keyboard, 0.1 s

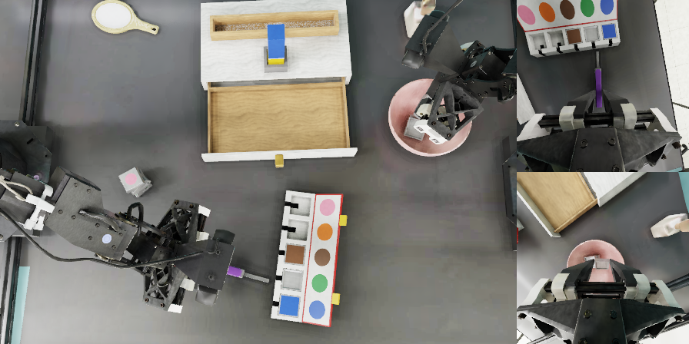R 243 741 292, -28 95 17, 53 0 85, 31. L -106 773 39, 40 91 -11, -26 0 -97, 14. Camera 804, -3 97 24, 100 4 0

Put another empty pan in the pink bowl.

R> x10 L> x14
